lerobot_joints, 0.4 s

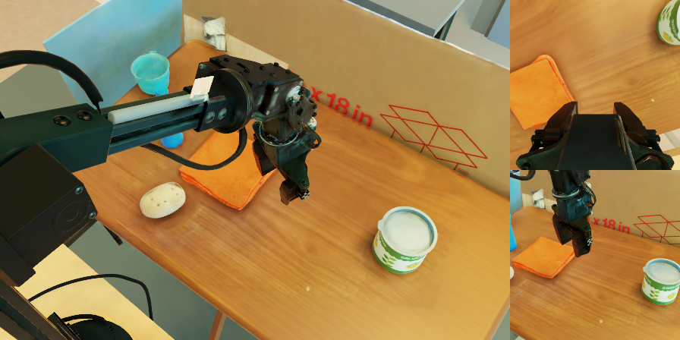R joints -4 0 28 -1 57 17, 281 -20 93, 8 -2 -100, -36 -93 -1, 39. Camera 16 -184 564, 45 34 -83, 60 -80 0
{"j1.pos": -4.0, "j2.pos": -0.2, "j3.pos": 28.3, "j4.pos": -1.1, "j5.pos": 56.8, "j6.pos": 17.1, "grip.pos": 76}

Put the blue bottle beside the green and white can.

{"j1.pos": 20.7, "j2.pos": 3.1, "j3.pos": 16.0, "j4.pos": -1.7, "j5.pos": 68.3, "j6.pos": 41.1, "grip.pos": 84}
